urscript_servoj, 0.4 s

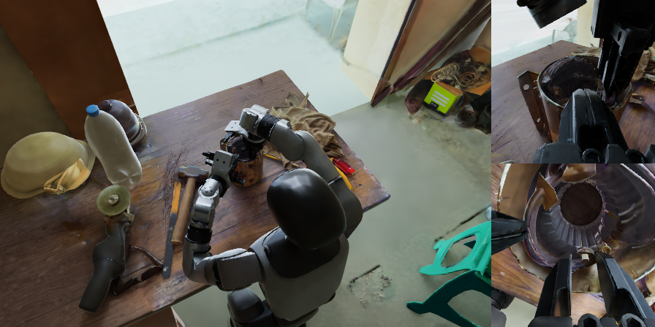R joints -121 -16 121 60 89 78 54, 345 -69 127, 3 4 -100, 62 -78 -1, 21. L joints -38 28 -15 -22 -37 47 -13, 344 -10 151, 62 -76 -18, -78 -63 -2, 0. Camera -216 217 973, 52 -24 -82, -42 -91 0
servoj([-2.1165, -0.2867, 2.1156, 1.0464, 1.5465, 1.3619, 0.9477]) # right
rq_move(190) # right
servoj([-0.6605, 0.4805, -0.2555, -0.3825, -0.6471, 0.8206, -0.2277]) # left
rq_move(255) # left

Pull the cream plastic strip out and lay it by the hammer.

servoj([-2.1185, -0.2870, 2.1180, 1.0437, 1.5498, 1.3605, 0.9482]) # right
rq_move(255) # right
servoj([-0.6509, 0.4855, -0.2657, -0.3738, -0.6568, 0.8489, -0.2304]) # left
